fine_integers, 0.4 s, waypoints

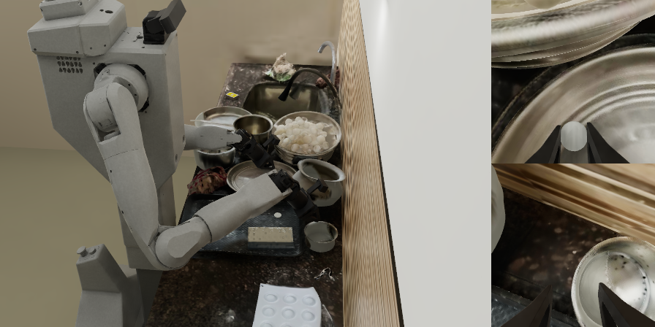R 598 -58 80, 57 23 -79, 37 -93 0, 39. L 429 316 16, 56 30 -77, 47 -88 0, 21. Camera 503 -1543 1299, -8 82 -56, 100 9 0
59786,-5841,7982,-28045,-5380,-9673,3936,42940,31611,1625,-27257,-6762,-9849,2120

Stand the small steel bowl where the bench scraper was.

60393,-5812,6479,-28047,-5448,-9558,4034,42950,31457,2365,-27257,-6762,-9849,699
